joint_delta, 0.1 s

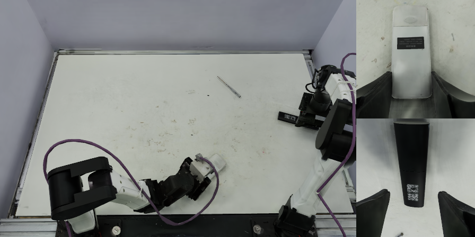R joints -21 119 94 -61 8 90, 390 -438 49, 1 -15 -99, -93 36 -7, 67. L joints -73 97 29 37 -20 -10, 167 -47 23, 58 -66 -48, -77 -64 -3, 54. Camera -153 26 947, 51 0 -86, -1 -100 0

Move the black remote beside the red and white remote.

R495518523497499491499 L501508493454509501467
